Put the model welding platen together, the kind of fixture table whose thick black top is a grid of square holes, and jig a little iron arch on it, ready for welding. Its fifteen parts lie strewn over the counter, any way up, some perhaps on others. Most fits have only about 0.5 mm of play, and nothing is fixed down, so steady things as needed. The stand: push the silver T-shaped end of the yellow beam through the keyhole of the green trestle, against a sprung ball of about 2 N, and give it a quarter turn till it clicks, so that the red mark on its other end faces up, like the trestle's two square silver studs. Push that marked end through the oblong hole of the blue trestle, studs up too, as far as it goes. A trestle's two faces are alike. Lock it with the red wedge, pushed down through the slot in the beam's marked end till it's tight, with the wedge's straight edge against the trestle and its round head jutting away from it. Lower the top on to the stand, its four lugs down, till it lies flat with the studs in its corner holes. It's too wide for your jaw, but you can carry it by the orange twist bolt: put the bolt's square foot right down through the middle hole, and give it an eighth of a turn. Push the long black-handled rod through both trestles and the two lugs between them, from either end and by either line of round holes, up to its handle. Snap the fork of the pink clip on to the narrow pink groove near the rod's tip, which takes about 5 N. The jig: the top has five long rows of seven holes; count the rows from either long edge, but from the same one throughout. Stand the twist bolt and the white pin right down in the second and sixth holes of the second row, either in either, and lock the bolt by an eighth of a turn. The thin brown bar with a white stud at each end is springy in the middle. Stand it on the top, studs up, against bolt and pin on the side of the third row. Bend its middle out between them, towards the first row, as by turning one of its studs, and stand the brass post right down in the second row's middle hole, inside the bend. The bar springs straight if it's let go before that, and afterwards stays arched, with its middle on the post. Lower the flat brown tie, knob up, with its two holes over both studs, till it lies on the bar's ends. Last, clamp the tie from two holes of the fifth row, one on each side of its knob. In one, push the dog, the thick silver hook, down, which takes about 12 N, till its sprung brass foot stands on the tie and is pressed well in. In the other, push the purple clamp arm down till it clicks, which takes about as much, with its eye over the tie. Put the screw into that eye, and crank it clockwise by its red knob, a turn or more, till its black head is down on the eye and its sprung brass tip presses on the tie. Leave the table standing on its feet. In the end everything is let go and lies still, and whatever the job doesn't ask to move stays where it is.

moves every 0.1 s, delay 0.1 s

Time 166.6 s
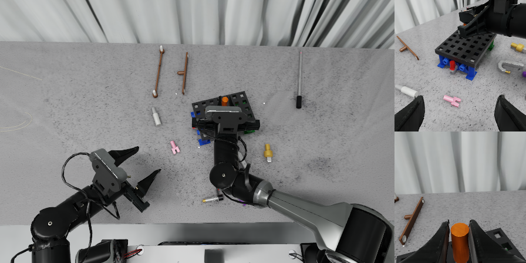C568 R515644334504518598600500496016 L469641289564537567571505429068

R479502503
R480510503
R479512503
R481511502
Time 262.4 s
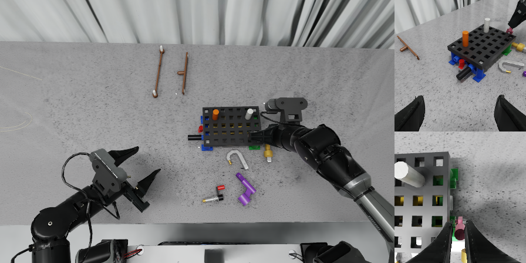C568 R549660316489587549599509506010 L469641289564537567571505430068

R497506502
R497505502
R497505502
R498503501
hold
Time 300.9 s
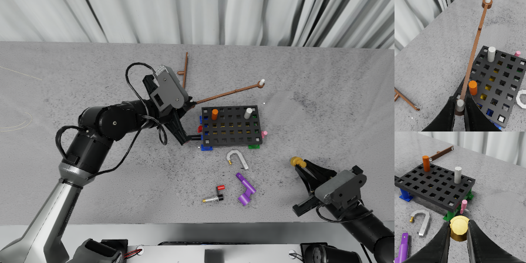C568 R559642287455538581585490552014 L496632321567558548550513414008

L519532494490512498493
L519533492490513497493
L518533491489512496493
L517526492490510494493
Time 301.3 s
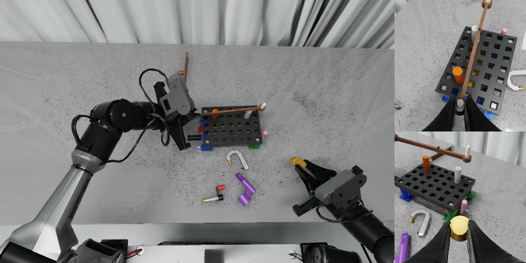C568 R559642287455538581585490552014 L498643319568565533536509407008

L516524494492507493493
L515520497493504492493
L515519498493503492493
L513512499494500492493
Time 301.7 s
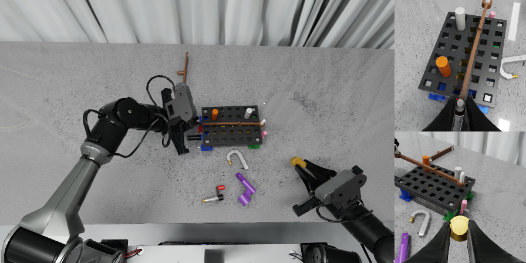C568 R559642287455538581585490552014 L499651317570568524527506404008

L512509501495499492493
L512507502496498492493
L512508503496498491493
L511508502495498491493
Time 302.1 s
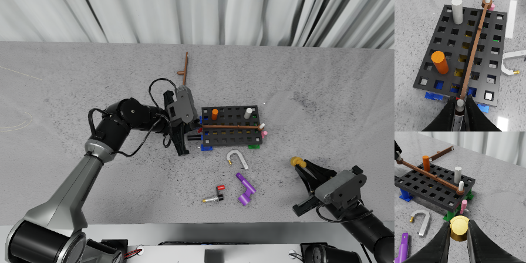C568 R559642287455538581585490552014 L499654318570568523526506404008

L511508502495497491493
L511507502495497492493
L511507501495497492493
L511504500495498492493
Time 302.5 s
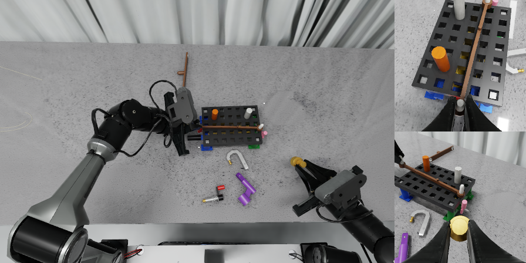C568 R559642287455538581585490552014 L499657319570568523527506404008

L511502499495498492493
L511502499495498492493
L510502499495498492493
L511502498495498492493
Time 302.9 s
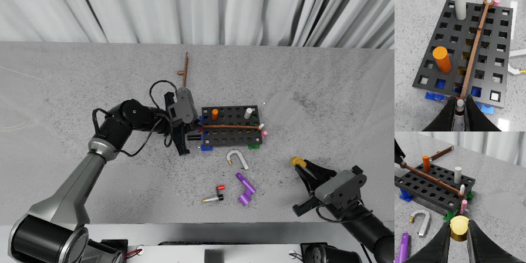C568 R559642287455538581585490552014 L499657319570567524527506404008

L510501498495498492493
L509500499496498493493
L507498499497498495493
L506496500498499496493
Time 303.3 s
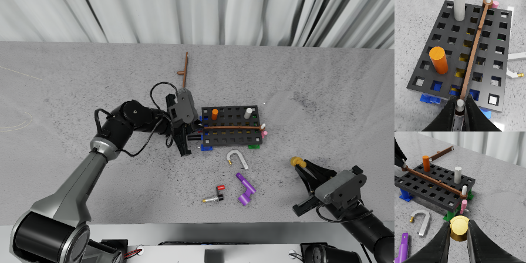C568 R559642287455538581585490552014 L501658319573565522528501404008

L503496500499499497493
L502497500
L501498499
hold
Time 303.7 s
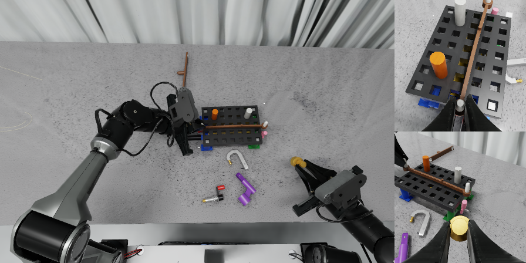C568 R559642287455538581585490552014 L502658319574563522529500404008

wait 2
L499502501
L498504503499500499493
L498505506
L498506510
L499504510499499500493
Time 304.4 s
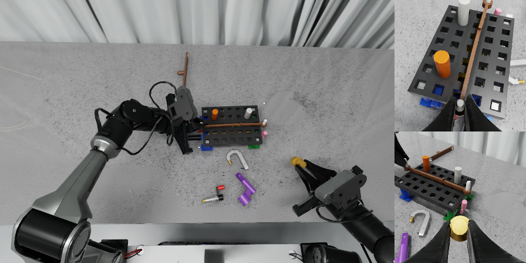C568 R559642287455538581585490552014 L501659320574563522530498405008

L500500511500497500493
L501499507500491500493
L500499504500485500493
L501500500500481501493
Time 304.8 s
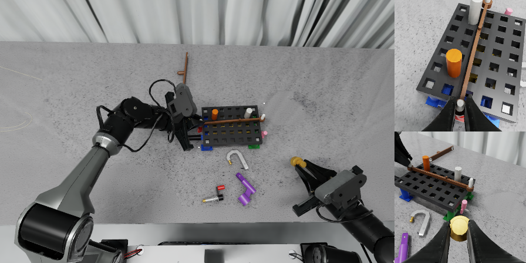C568 R559642287455538581585490552014 L501660323573563528538497408008

L502500496500480501493
L502501494501479501493
L502501495501479501493
L502500496502480502493
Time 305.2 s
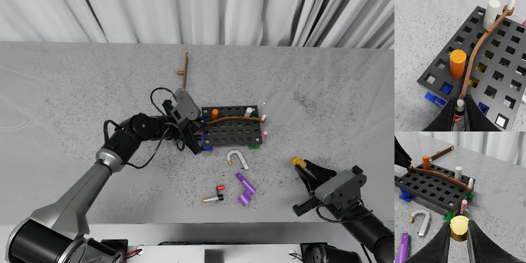C568 R559642287455538581585490552014 L502660321565563543559495419008

L502500498502481502493
L502500499503483502493
L501499501504485502493
L502499502504487502493
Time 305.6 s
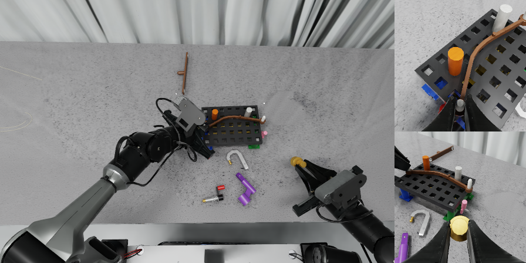C568 R559642287455538581585490552014 L504660318554564554574494433008

L502499503505489502493
L503499503505490502493
L505499503505490502493
L506500503505490502493
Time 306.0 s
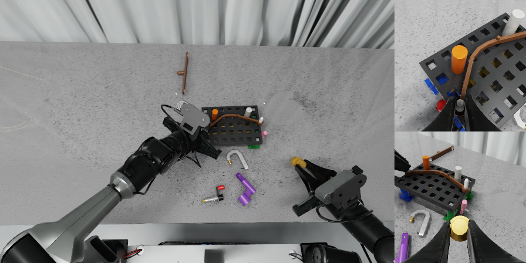C568 R559642287455538581585490552014 L504660318545565561583494445008

L507500503505489503493
L508500504505489503493
L509499505505488504493
L508499506505491504493
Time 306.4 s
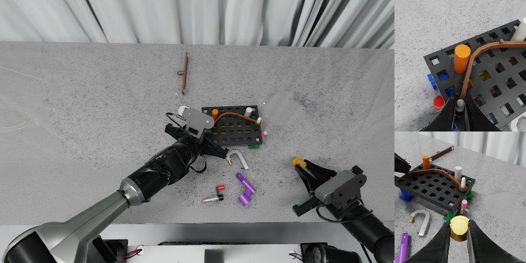C568 R559642287455538581585490552014 L505659317534565568591493460008

L507498506505495504493
L506498506506499504493
L505498506506502505493
L505499506506504505493
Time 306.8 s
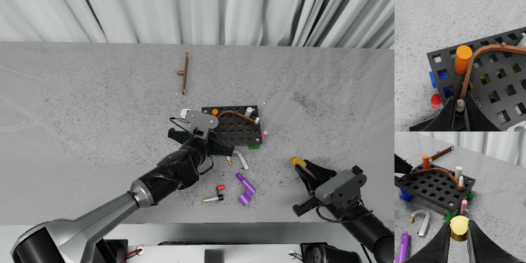C568 R559642287455538581585490552014 L506659317529565570595492468008

L505499507506505505493
L505498507506505505493
L504498506505504505493
L503498505504503503493
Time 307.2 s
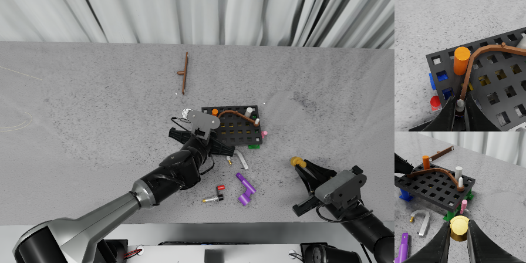C568 R559642287455538581585490552014 L507660318528564571594496466008

L501498504503503502493
L500498502
L500498501
hold
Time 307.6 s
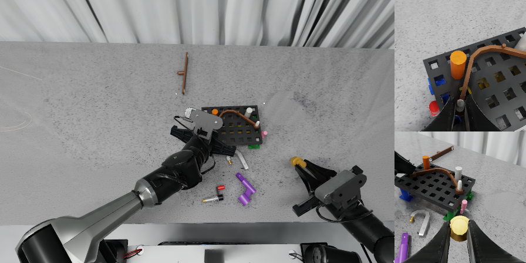C568 R559642287455538581585490552014 L508660318529563572593498464008

hold
hold
hold
R493487509497495498490
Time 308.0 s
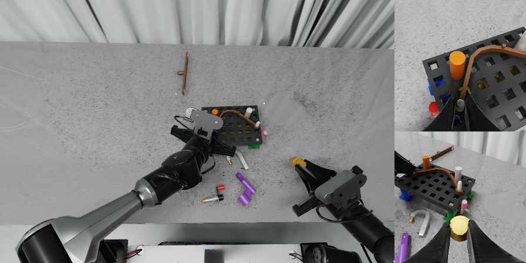C568 R559642287455538581585490552014 L508660318529563572593498464008

R486474519493490497490
R477465531490485495490
R473463537488483494490
R472473537489486493490
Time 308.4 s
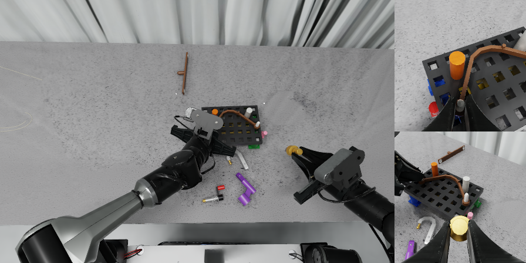C568 R553633297446548569576494564014 L508660318529563572593498464008

R474481534490488493490
R475487531492490493490
R475488528494491493490
R473490527496492493490
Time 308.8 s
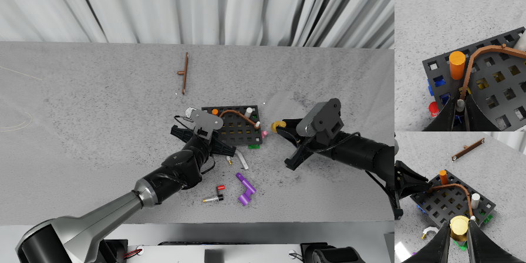C568 R544631310441561553567500574014 L508660318529563572593498463008

R473492527496492493490
R473497524497493493490
R474501522499494493490
R475503518500495493490
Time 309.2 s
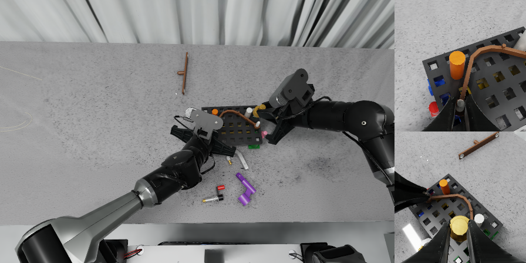C568 R534636321441570540560504580014 L508660318529563572593498463008

R476506515501495493490
R478507512503495494490
R482505509504496495490
R489494505506497497490
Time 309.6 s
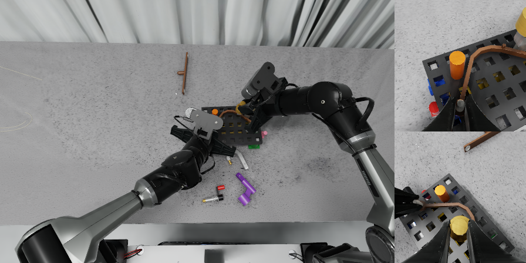C568 R525647327444577531555506583014 L508660318529563572593498463008

R493489504508499498490
R496486503509499499490
R496486502509499500490
R497486501508499500490
